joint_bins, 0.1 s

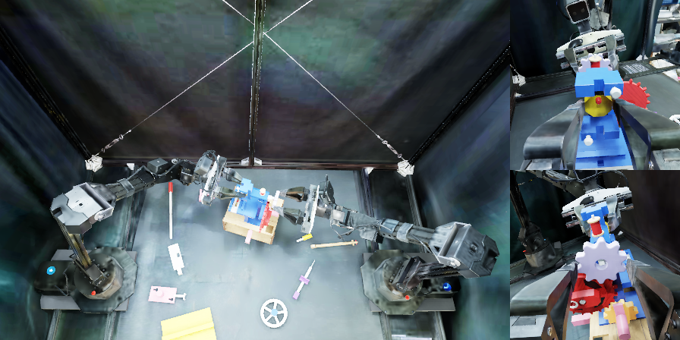R joints -37 -10 54 -28 -49 35, 188 -80 249, 26 96 2, 93 -25 -26, 49. L joints 50 13 22 77 -71 -53, 219 22 252, -30 -95 0, -95 30 0, 27. Camera -214 21 1231, 45 -3 -89, 0 -100 3

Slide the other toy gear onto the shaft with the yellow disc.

129 129 127 129 128 127 168 128 128 128 128 128 128 69
